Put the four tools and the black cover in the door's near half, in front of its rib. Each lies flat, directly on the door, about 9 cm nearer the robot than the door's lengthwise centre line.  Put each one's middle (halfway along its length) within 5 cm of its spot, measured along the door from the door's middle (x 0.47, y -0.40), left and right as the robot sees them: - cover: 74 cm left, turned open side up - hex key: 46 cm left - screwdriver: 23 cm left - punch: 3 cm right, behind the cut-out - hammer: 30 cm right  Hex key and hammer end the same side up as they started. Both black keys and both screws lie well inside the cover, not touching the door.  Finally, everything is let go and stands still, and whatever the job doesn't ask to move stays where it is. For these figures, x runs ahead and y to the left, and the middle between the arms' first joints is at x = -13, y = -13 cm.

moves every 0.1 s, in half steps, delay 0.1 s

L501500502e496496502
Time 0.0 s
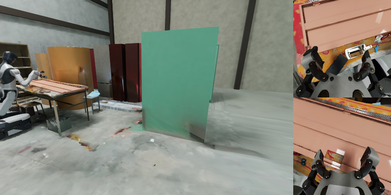C516 R000613999514556582599499484121e000623923 L000605999558560556568502427121e000613987

L506504503498506505500e489486508
L510510506497512511500e475472517
L515516508495516516500e464456526
L519522510491520523500e458442533
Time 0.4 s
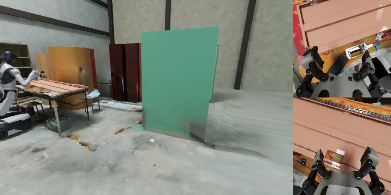C516 R000613999514556582599499484121e000623923 L000606999558563552564505424121e000609990

L519528510489522526500e454426542
L514536510488524529500e456414545
L508544507486526534500e461404552
L500550504484526538500e470394556
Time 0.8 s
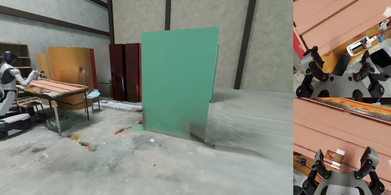C516 R000613999514556582599499484121e000623923 L000611999552576539550510414121e000594998

L490552503480524540500e480386560
L477552503479520542500e494382562
L466546504482518543500e506382560
L457540504482518543500e519384558
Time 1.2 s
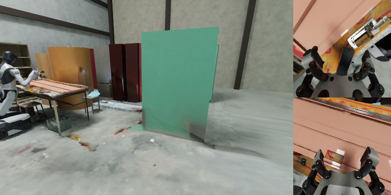C516 R000613999514556582599499484121e000623923 L000621999533592521532510406121e000572999

L446534505484514542500e531390556
L446526508485512541500e540400551
L438510512487508540500e545408544
L447498514492508536500e550420539
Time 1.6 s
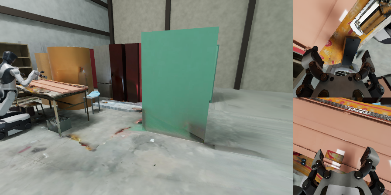C516 R000613999514556582599499484121e000623923 L000627999506599508519507402121e000550999

L449498511493506531500e545434531
L456492511495504525500e542450523
L470490511497502520500e533464519
L482494505498502513500e522480511
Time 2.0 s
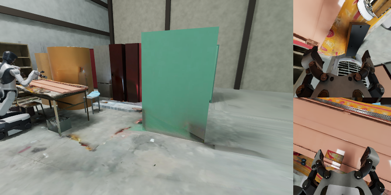C516 R000613999514556582599499484121e000623923 L000625999486599505514507401121e000538999

L491500500e509492504
hold
hold
hold
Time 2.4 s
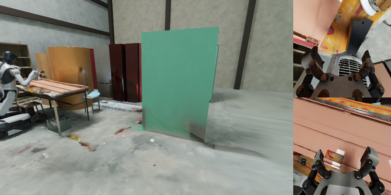C516 R000613999514556582599499484121e000623923 L000625999482598504513506401121e000536999

hold
L483510484500502496485
L468520469503504492485
L464524460503504489491
L469522462504504487500
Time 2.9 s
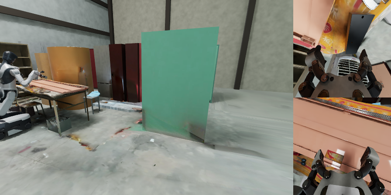C516 R000613999514556582599499484121e000623923 L000628999485599505511507401107e000541999

L472520467504504487500e462524443
L474522468506506486500e488456452
L461518464504504491500
L460514467502502495500
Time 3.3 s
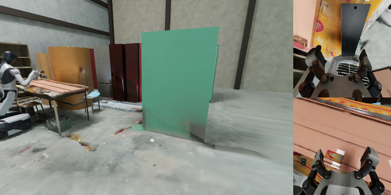C516 R000613999514556582599499484121e000623923 L000633999494600508508509401107e000545999

L474512475502502495500
L486506487
L490504489e509474495
L490504489501502497500e511470494
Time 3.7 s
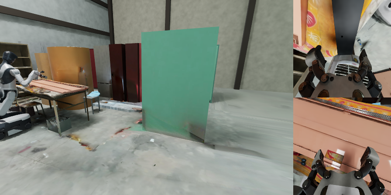C516 R000613999514556582599499484121e000623923 L000635999498600509508509401107e000539999

L484506486
L489508488501502497500
L494506492
L492504493e509480500
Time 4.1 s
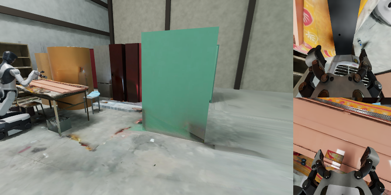C516 R000613999514556582599499484121e000623923 L000636999500600509507509401107e000535999

L495502494e513476502
L493504490
L496504493499502498500
L498504496
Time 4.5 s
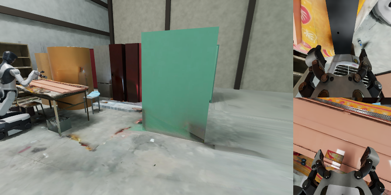C516 R000613999514556582599499484121e000623923 L000637999500600510507510401107e000532999

Le506490503
Le506488503
hold
hold
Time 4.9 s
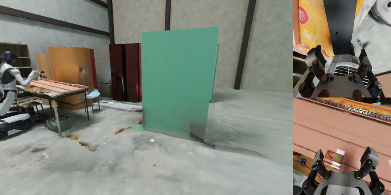C516 R000613999514556582599499484121e000623923 L000637999501600509506509401107e000531999

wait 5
L499520503
L501542506
L504548503
L504542503e500518522
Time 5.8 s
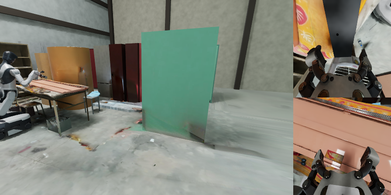C516 R000613999514556582599499484121e000623923 L000642999501600510506510401107e000534999

L502540504e504514521
L500540500
L501526497500500500460
L502508499500500500460
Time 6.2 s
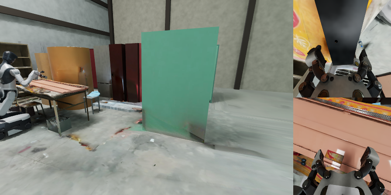C516 R000613999514556582599499484121e000623923 L000649999501599510506510401100e000538999

L501502497498500501460
L501502497500500500460
L501502497500500500460
L501502497500500500460
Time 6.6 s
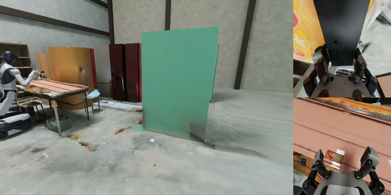C516 R000613999514556582599499484121e000623923 L000649999501599510506510401078e000538999

L504480495
L506456495
L507442501
L507442501
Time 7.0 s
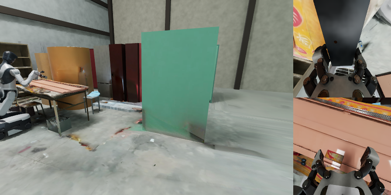C516 R000613999514556582599499484121e000623923 L000644999500599510506510401078e000534999

L507466501e519466497
L505488502e513480504
L502502495
L503502496
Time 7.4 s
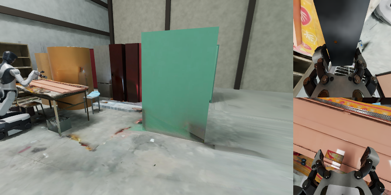C516 R000613999514556582599499484121e000623923 L000638999500599511506511401078e000528999

hold
L522482495
L542464489
L557458493499504498490
L558462495501508497490e526462498
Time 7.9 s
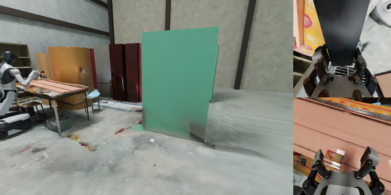C516 R000613999514556582599499484121e000623923 L000634999500600510506510401078e000525999

L562470497503514496490e525468500
L562478497502516495490
L567484499501520493490
L569484502503524492490
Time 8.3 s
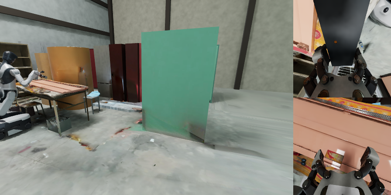C516 R000613999514556582599499484121e000623923 L000629999504599511497511401078e000520999

L572488503503524492490
L569488502503524492490e515492515
L569488502503524492490e520488517
L564488503501524493490
